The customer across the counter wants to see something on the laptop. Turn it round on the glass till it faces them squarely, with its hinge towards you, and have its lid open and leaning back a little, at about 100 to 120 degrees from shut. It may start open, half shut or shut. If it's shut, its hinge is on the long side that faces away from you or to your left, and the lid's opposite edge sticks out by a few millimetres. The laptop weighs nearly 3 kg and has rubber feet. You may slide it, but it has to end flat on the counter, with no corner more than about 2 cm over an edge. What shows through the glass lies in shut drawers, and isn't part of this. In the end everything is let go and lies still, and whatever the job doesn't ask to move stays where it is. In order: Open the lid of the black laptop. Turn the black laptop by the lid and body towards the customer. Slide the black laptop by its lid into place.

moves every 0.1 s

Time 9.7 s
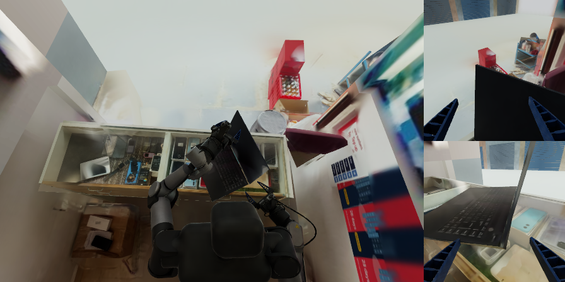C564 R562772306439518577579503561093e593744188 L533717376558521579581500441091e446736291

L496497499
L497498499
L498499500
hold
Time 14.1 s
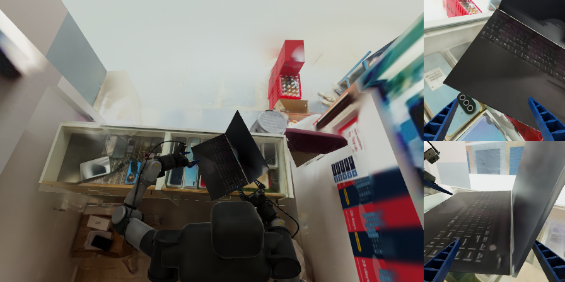C564 R552774316449514585586500551093e590749191 L479778355572554543566465433091e409736264

R491502509e512503509 L506505503
R490502508 L506504503
R493500502 L504503503
R495500498 L504501504
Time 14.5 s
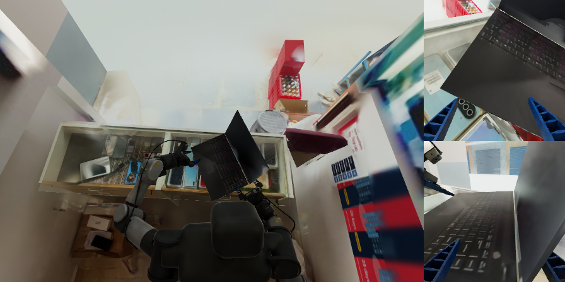C564 R549774318449514585586500551093e592750194 L480778357572554543565466433091e410736265

R495500495 L504501504
R495500495500501500500 L503500505
R494500494 L502500505
R491500492 L504500505
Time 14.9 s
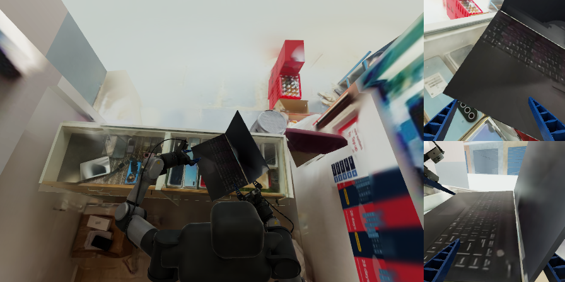C564 R548774317451514586587500549093e590749191 L481778359572554543566465433090e411736267

R488500490501499501500 L505500506
R486500488 L505500507
R484499488501499502500e491495491 L506500507500502499500
R482499487e492494491 L507500507
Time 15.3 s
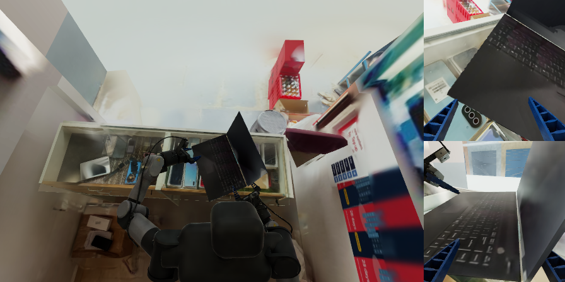C564 R546775313453513587588498548094e586748188 L481778361572554543566466433091e413736270

R481499486 L508500507
R500500500500500500500 L500500500500500500500
R500500500 L500500500
L500502499
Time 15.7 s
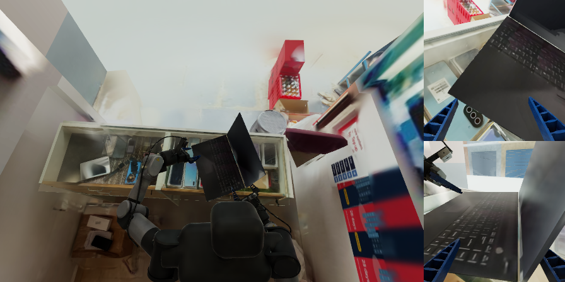C564 R544775312453513587588498548093e584747187 L480777362572554543566466433091e413736270

R498501498 L499501496
L499501497
hold
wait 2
L501501500501493499500
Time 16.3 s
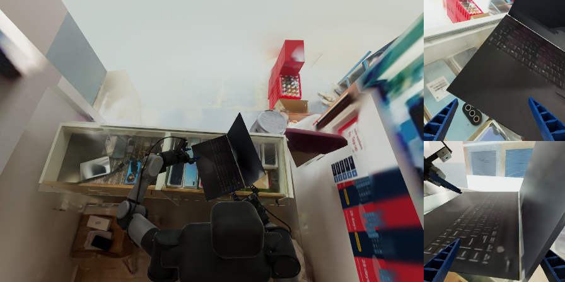C564 R544775312453513587588498548093e584747186 L480777361571554545567466434091e412736268

L502503499501486498500
L503507495501486499500
L504507495501487499500
L503504496501492499500
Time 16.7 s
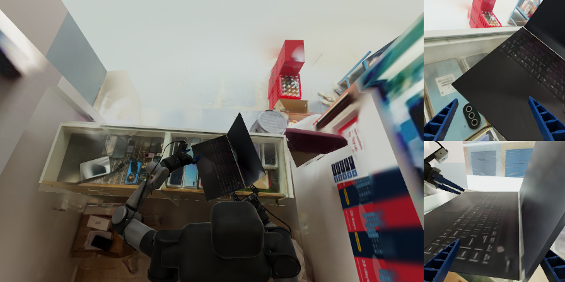C564 R544775312453513587588498548093e584747186 L481778361562551560578464449091e408737262

L504504496501494500500
L503503499501491500500
L506504497501491499500
L507504498501491499500
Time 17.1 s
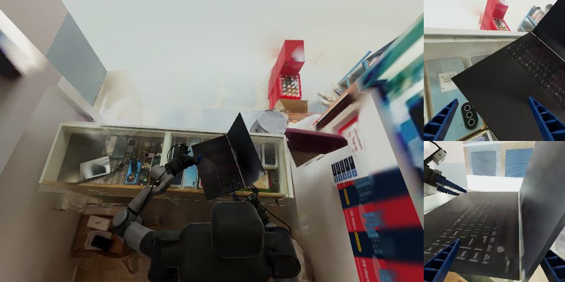C564 R544775312453513587588498548093e584747186 L482779361554549568584464459091e409740258

L506502499501491499500
L506501500501491498500
L504501500501493498500
L502501499
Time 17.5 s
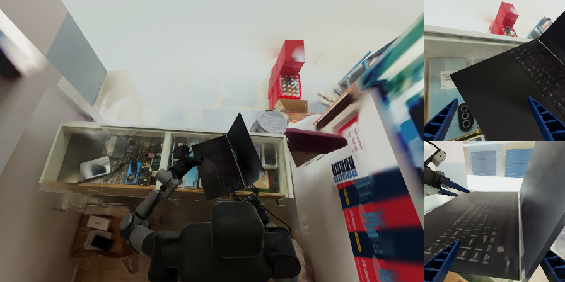C564 R544775312453513587588498548093e584747186 L483780361547547574587463468091e414748255

hold
hold
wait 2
L503500502
L506500503
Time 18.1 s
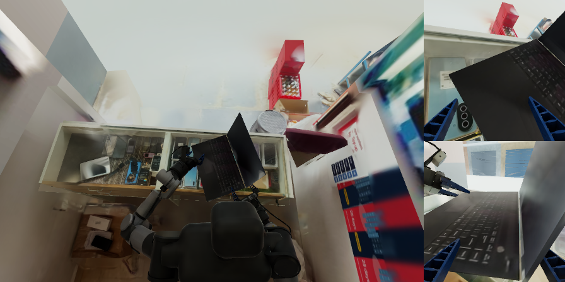C564 R544775312453513587588498548093e584746187 L484779362547547575587463468091e415749255

L505499504
Re510498502 L504500503
R498499499500499501500e514498503 L503500503
R496498499499498502500 L503501502
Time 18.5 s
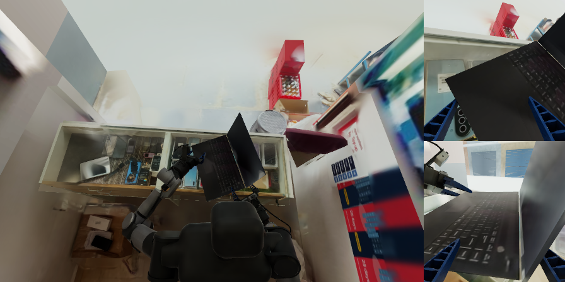C564 R544775311452513587588499548093e587746187 L485779363547547575588463469091e416749256

R495499498 L503500502500501500500
R494499498 L504499502
R492499496 L504498503500502500500
R489499494 L504497504
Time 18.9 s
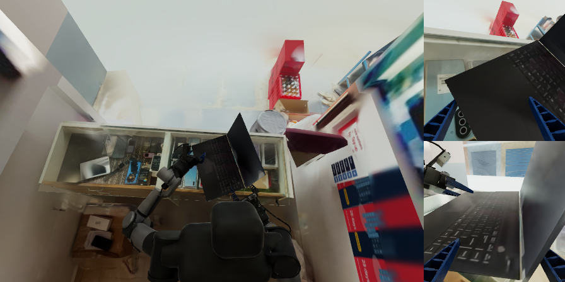C564 R544775311453513587588499548094e587745187 L485780364547548574587463468091e416748258

R487498492501499501500 L504497505500503500500
R486498491 L505497506500504500500
R485498490502499502500 L506496507500504500500
R484498490502499502500 L506496507500504499500
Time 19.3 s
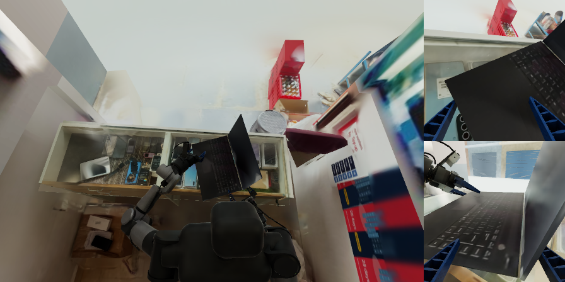C564 R540775308453511587588498548095e581744184 L485780366550550571586464465092e415746261

R487498493e499496497 L506495505500504499500
R487498492e502496497 L508495506500504499500
R485498490502498501500 L511495508500505499500
R484498488502499502500 L513495509501505499500
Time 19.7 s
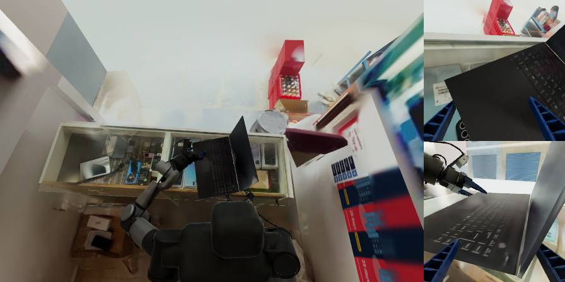C564 R536775304453510588588498548095e577743182 L486781369553551568585464461093e415743265

R487498490e492494495 L513494507501504499500
R491498492501499502500e502495497 L516494506500504499500
R494498492502499501500 L520494506500504499500
R495499492 L522494506500505499500
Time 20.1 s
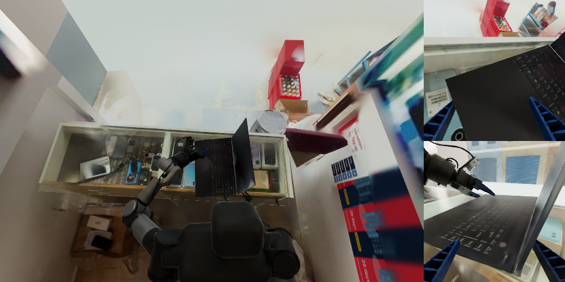C564 R533775301453507588588498548094e574740180 L489781372555552565583464458093e418741270

R497500493501500501500e501496497 L522494505500505499500
R500500495501499501500e512498500 L523494504500504498500
R501500495500497501500 L524494503501504498500
R502500496501497500500 L524494502501504499500
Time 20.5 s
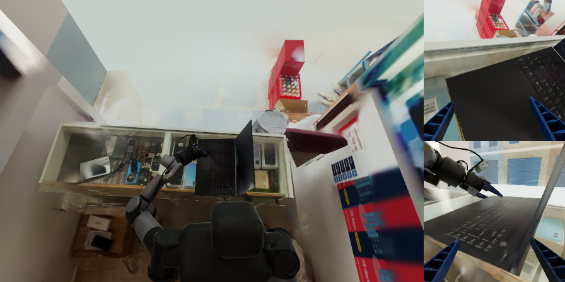C564 R533774299451506587587499549094e577739179 L494781374557552563582465455093e421741274

R503501497501497500500 L525494501500504498500
R505501497500496500500e520500503 L525494501500504498500
R507501497500495500500e527499505 L526494500500504498500
R508501497500494499500 L527494499500504498500
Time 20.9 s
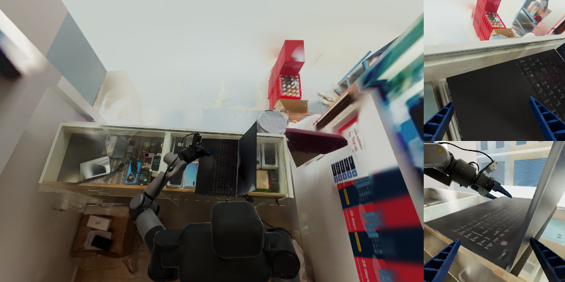C564 R535774297445505583583499555093e584739180 L500781375559553561581464453094e425741277

R508501498500495499500 L525494499500504499500
R509501497500495499500 L525494499500504499500
R510501497499495499500 L526494499500504498500
R511502497499494499500 L526494499500504498500
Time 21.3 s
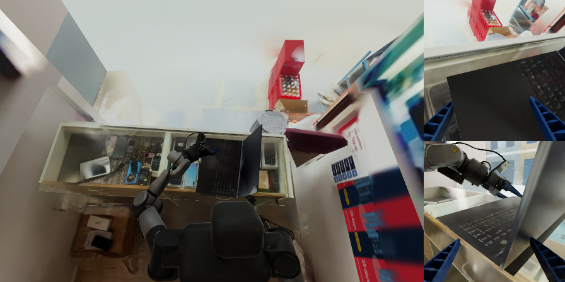C564 R537774295438505578578499562093e592738182 L506781376561553559579464451094e429741280

R511501497500495499500 L524494499500504499500
R513503496500495499500 L524494499500504499500
R513503496499495499500 L525494498500504498500
R514503496499495498500 L526494498500504498500
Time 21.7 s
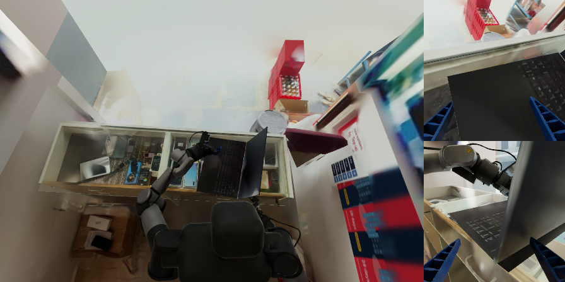C564 R541774293431505572573499569093e598736185 L512781377562554557578464448094e432740283

R513502496499496499500 L525494498500504499500
R513502496499496499500 L525494497500504499500
R514502496500495499500 L525494497500504498500
R514502496500495499500 L525494497500504498500
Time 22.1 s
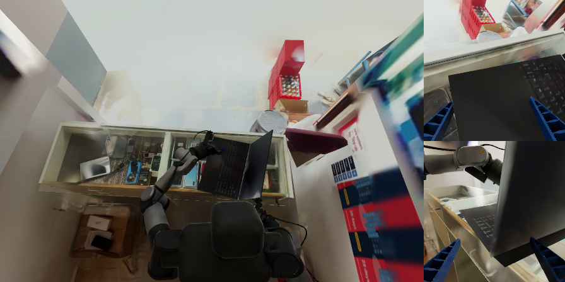C564 R545773290426505567567499575093e604734187 L518781377564554555576464446094e437740285

R514503497499496499500 L524494496499504499500
R514502497499496499500 L524495495499504499500
R515502496499495499500 L525494495500504498500
R515502496500495499500 L526494495500504498500
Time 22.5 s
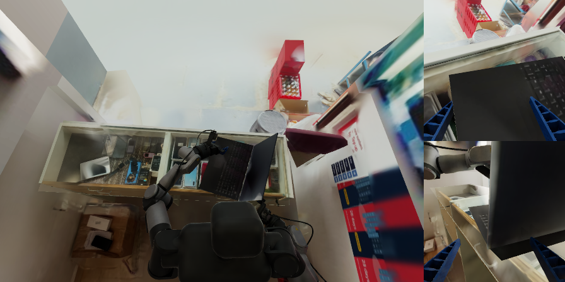C564 R549773287420505560560500580093e609733189 L523781377565555552575464444094e440739287

R515502497500496498500e507499505 L525495495500504499500
R515501498499496498500 L525495495500505499500
R516501498500495499500 L525494494500504499500
R516501498500495499500 L525494494499504498500
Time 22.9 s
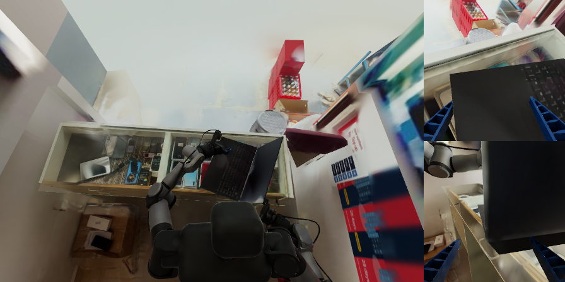C564 R554773284416506553553500585093e612732192 L530781376567556550573464442094e445738289

R515502499500496499500 L524495494499504499500
R515501499500497499500 L524495494499504499500
R515501500499498499500 L524495493500504499500
R515500500499498499500 L525495492500504498500
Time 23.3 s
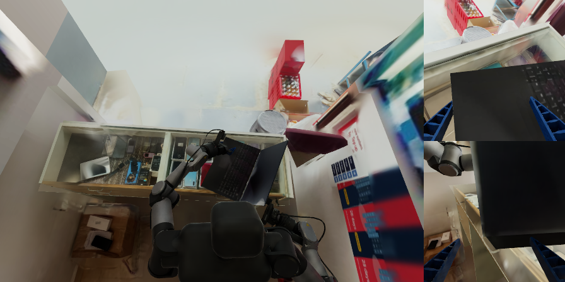C564 R558773283413506548548500588093e616731194 L535781376568556547571464440094e449738291

R514500500500498499500 L524495492500504498500
R514501501 L524495492499504499500
R514500502 L524494492499504499500
R514500503 L525494491500504499500
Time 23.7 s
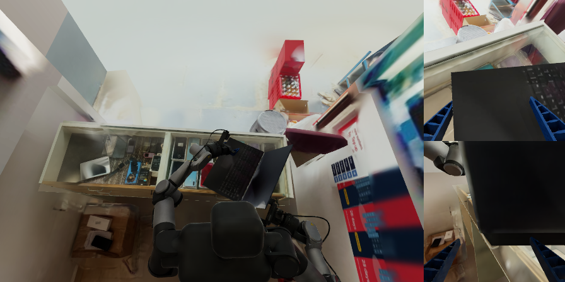C564 R563773282412506546547500589093e617730196 L541780374569557545569464438094e453737292

R514500502 L524495491500504499500
R514500503 L523495492499504499500
R514500503 L523495491499504499500
R515500503 L524495490499504498500
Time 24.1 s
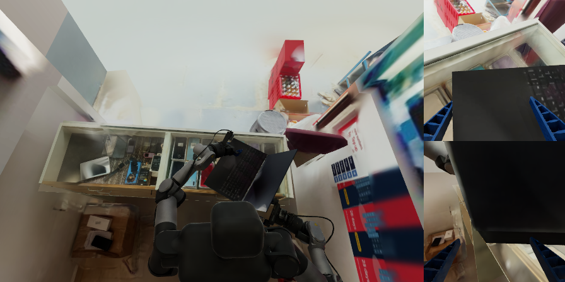C564 R567772282412506546547500589093e619729197 L547780373571557542568463436094e457736293

R514500504 L524495490500504499500
R514500504 L523495490500504499500e509492505
R515499504 L523495490500504499500e509491505
R515499504 L521496490499504499500
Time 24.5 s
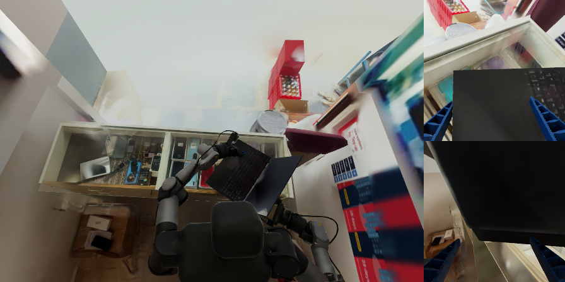C564 R572772282412506546547500589093e620728198 L553780371572557539565463434094e461734294

R514499504 L520496491499503499500
R514499503 L522495489499504499500
R515498503 L523495488500504499500
R516498504e508492506 L523495488499504499500
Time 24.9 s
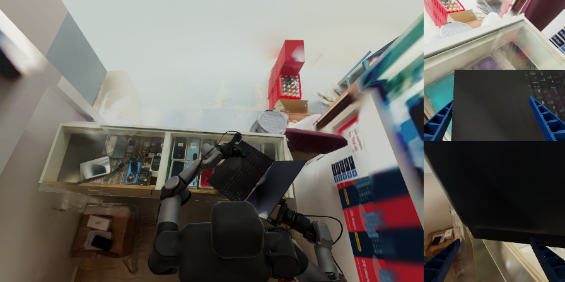C564 R577771282412506547547500588093e621727199 L558780369573558537564463432094e464732295

R515499504e509491507 L522496488499504500500e511491503
R510501502 L518496490499503499500e507491504
R507501502 L514496491
R509498503 L504497499
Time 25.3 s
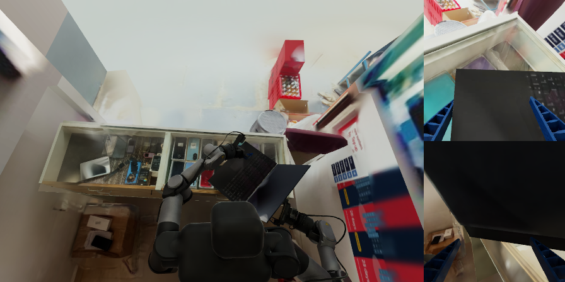C564 R580770282412506546547500588093e623725201 L562780367574558535562462431093e467730296

R513495503 L498497503
R512495503 L496492506
R510497503e507489504 L494488508
R509497503e508489505 L492487509
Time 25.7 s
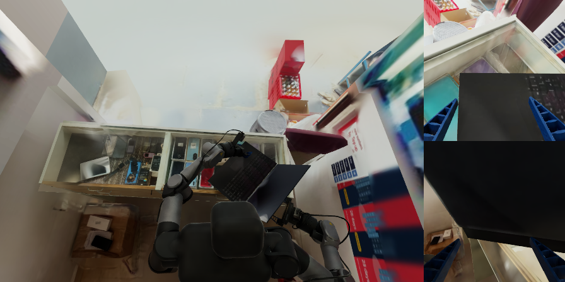C564 R583768283412506547547500588093e625723202 L561777369575557534561462430091e466729296

R508499502 L492488509
R507499502 L492490501502501500500
R507499502 L493491494504502499500
R506499502 L493494490505503500500e475499501
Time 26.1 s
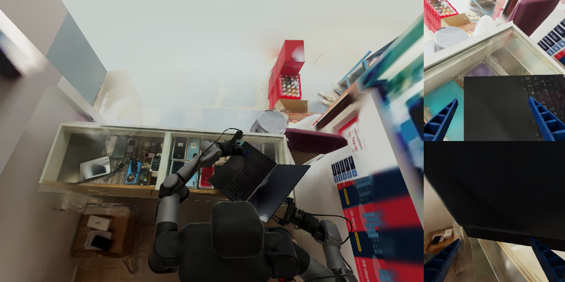C564 R585767282412506546547500589093e626721203 L558772368576555534559463428091e461728297

R506499503e505492504 L493495489504503500500e476497501
R506498503e506491505 L493494489504503500500
R506500502 L493494489504502499500
R506500502 L493495490504502499500
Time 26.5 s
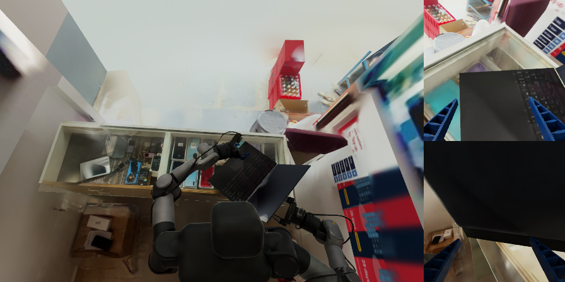C564 R586766283412506547547500588093e628719204 L556769364578552535556467424091e453728296

R506500502 L493495489504503500500
R506499502 L493495489504503500500
R506499503 L493494490504502499500
R506499503e505492505 L493495489504502499500
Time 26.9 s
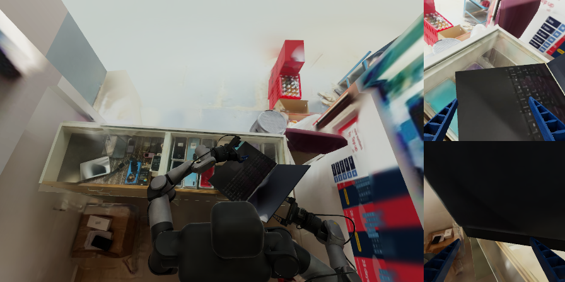C564 R588765283412506547547500588093e628718204 L554766359580549535553471420091e446729295

R506498503e505491505 L493495489504503499500
R506500501 L493494489504503499500
R506500502 L494494490504502499500
R506499503 L494493491504502499500
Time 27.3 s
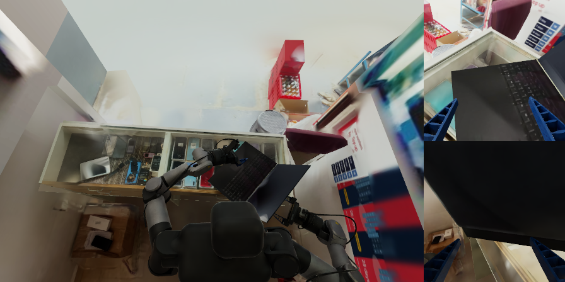C564 R589765283412506547547500588093e629716206 L552763355582546534549475416091e441729293

R506499503 L493493490504502499500
R506499503 L493492490504502499500
R506499503e504493504 L494492490504503499500
R506498503e504492505 L493492490505503499500
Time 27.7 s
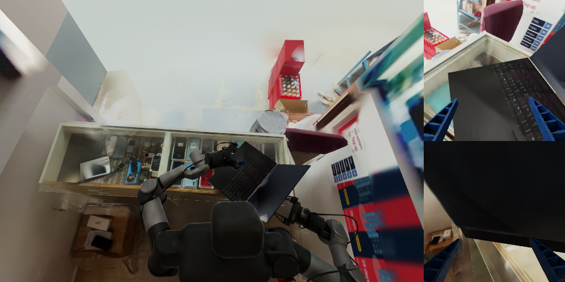C564 R590764283412506547547500588093e630715207 L549760350584542534545480413091e436729291

R506500501 L493493490504502499500
R506500501 L494493490504502499500
R506499502 L494492491504502499500
R505499503 L493493490504502499500
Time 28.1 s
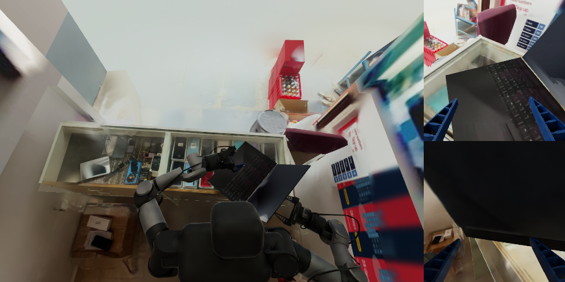C564 R592763283412506547547500588093e631714207 L547757346586539533542484411091e431729289

R506499503 L493493490504502499500
R506498503 L493493490505503499500
R506498503 L494492490505503499500
R506499503e503493504 L494493491503502499500
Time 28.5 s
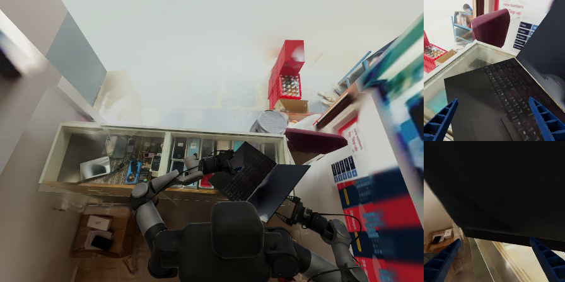C564 R593762283412506547547500588093e631713208 L545754341588536532538490408091e427729286

R506499503e504493505 L494493492503502499500
R504501501 L495496494
R504500501 L496496494502501500500
R504500502 L496495494503501500500
